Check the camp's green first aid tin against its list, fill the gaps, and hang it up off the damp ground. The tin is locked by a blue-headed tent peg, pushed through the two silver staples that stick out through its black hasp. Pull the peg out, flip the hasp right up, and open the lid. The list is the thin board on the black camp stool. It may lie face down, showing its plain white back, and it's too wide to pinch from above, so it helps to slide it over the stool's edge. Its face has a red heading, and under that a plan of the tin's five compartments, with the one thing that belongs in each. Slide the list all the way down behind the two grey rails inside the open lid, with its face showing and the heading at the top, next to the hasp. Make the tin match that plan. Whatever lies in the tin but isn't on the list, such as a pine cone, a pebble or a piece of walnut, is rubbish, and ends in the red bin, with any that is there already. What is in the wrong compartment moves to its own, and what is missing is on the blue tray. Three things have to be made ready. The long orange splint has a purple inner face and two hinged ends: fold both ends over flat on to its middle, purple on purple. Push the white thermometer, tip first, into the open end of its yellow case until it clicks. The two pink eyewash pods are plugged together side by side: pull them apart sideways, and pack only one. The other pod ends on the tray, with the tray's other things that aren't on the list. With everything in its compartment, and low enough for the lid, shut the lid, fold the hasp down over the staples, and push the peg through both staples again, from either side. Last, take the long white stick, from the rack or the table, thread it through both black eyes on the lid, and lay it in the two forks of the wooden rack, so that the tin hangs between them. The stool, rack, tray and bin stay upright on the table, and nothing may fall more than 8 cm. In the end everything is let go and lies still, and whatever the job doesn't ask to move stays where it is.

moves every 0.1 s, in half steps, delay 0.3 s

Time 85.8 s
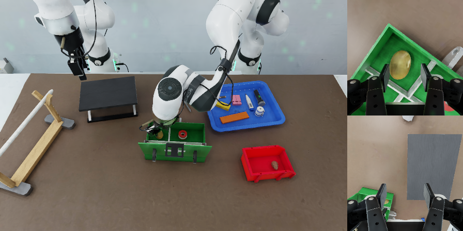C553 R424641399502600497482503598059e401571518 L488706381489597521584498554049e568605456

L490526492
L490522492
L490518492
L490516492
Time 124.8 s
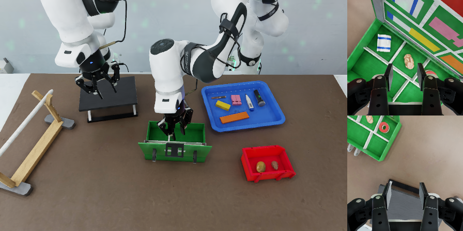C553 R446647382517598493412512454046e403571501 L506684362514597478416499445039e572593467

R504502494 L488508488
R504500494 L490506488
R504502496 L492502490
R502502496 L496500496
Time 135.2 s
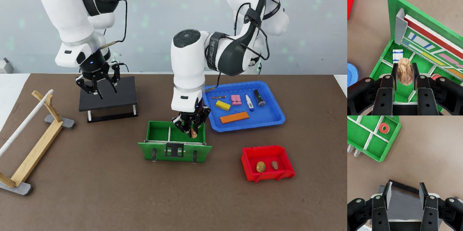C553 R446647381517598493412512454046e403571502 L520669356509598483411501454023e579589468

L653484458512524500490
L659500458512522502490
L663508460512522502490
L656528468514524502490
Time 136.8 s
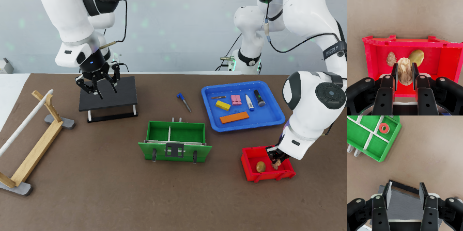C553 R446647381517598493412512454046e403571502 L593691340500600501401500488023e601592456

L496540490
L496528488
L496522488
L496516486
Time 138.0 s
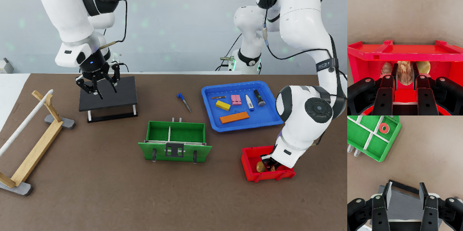C553 R446647381517598493412512454046e403571502 L593703340499600500401499489023e600595453

L500496492
L502496496
L504498502
L504498504
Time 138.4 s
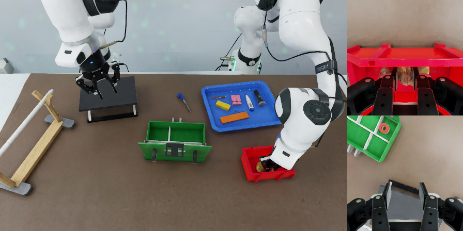C553 R446647381517598493412512454046e403571502 L592704339499600500400499490023e600596452

L502500506
L500500506
L500500506
L500500504
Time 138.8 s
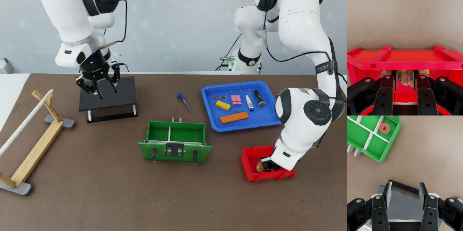C553 R446647381517598493412512454046e403571502 L592704338500600499400500490023e600597451

hold
hold
hold
R514506504500498502494 L500498500500500500514
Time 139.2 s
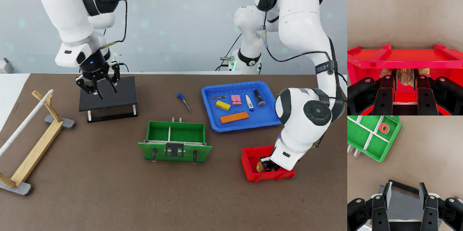C553 R446647381517598493412512454046e403571502 L592704338500600500400500490023e600597451

R528510508500496502494 L500498500500500500511
R562526521500492504495 L500486500500500500511
R592540531498488508500 L500474500
R621556542496484510500 L500444502
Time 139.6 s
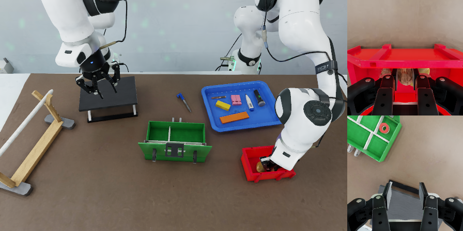C553 R447647382517598493412512453043e403571501 L592704338500600500400500490027e600597451

R641566546494482510500 L500418502
R649572548494480510500 L504394514502500500500
R649574548494480510500 L508382524504500500500
R649574546494480510500 L519400560512500500500
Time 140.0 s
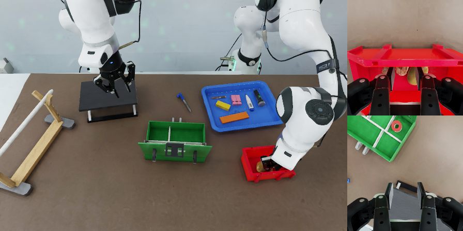C553 R460651387514599494415509448040e405571500 L592701338500600500400500490034e600596452

R649574544494480510500 L529422590520500502500
R653570542494478508500 L544456631530500502500
R658568538496478508500 L554482661536498504500
R662566536498478508500 L562500683540498507500
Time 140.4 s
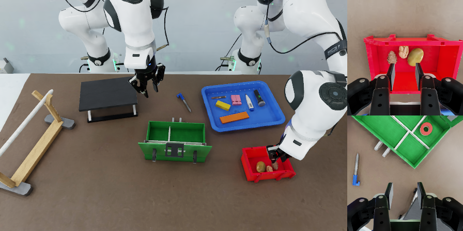C553 R483662396508599494421503439040e410572496 L593685341499600504400500490034e601592456

R664566536498478506500 L564506695542498507500
R668568536500478506500 L561504699544498507500
R668568538500480506500 L559502701542498507500
R667568540502480508500 L552502689540498507500
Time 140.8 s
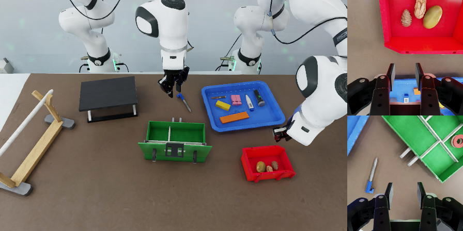C553 R505671404503600492429496430040e417575487 L600681362498597524401500490034e603587462

R667568542502480508500 L550502677536498504500
R669566544502478508500 L538502643526500502500
R669566544504480508500 L531502610518500502500
R659562540504482508500 L519502572510502498500
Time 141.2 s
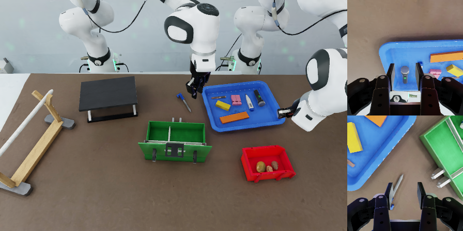C553 R528681412499600491438492422040e429583476 L609682388494588546401499489034e606582469

R648558534504484508500 L513500546
R618546520502488506500 L510500528
R590534509502490504500 L510500522
R556518499500494502500 L510500520
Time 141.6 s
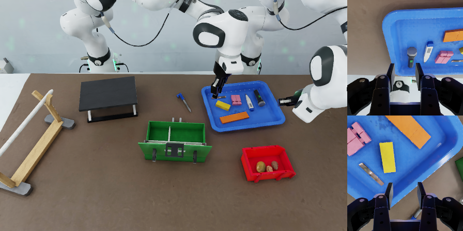C553 R551690420495599491447490416040e444597469 L613682402491583556401498488034e608580474

R530504494 L510500520
R516496492 L510500518
R508492496 L508500512
R506494498 L504502504
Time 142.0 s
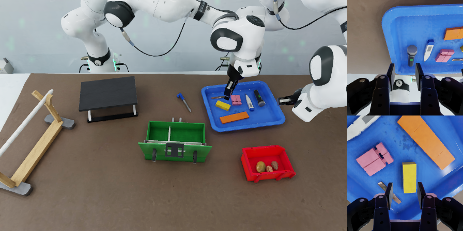C553 R563697423493599492450489414040e456610468 L613682403491582556401498488034e608580474

R506496500500494500500 L504504498
R504500502502494500500 L502506494
L502504494
L500504494
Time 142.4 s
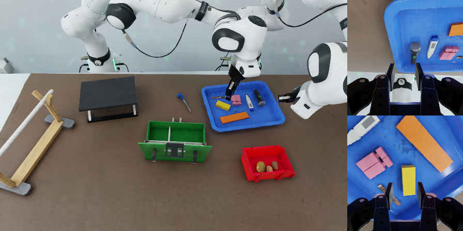C553 R564696422493599491450489414040e457611468 L614681405494582556401499490034e608579476

L500502496
L500502496
hold
hold
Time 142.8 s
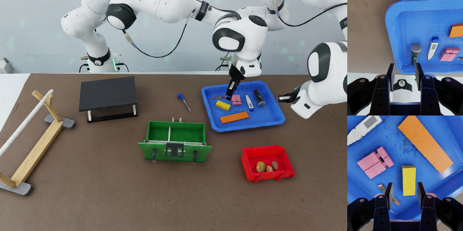C553 R564696422493599491452489413040e457612468 L614682405494583556401499490034e608578477

hold
hold
hold
hold
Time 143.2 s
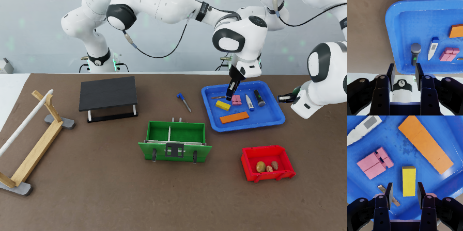C553 R564696422493599492452489413040e457612467 L614682405494583556401500489034e608578477

hold
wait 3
L500498496
L500498496
L498498496
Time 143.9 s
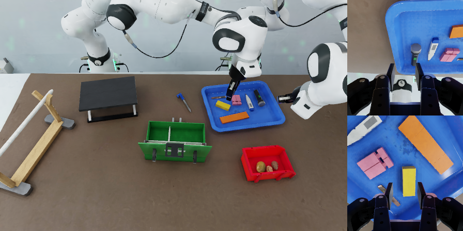C553 R564696422493599492452489413040e457612468 L614682405494583556401500489034e608578477

hold
hold
hold
hold
hold
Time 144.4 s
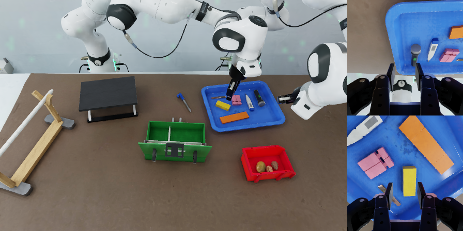C553 R564696422493599492452489413040e457612467 L614682405494583556401500489034e608579476

R496506500
R492512500504500496500
R482528498508500494500
R474542496512500490500
R472550494512500488500
R470548496510498488500
R474536502508498492500
R478528508504498494500
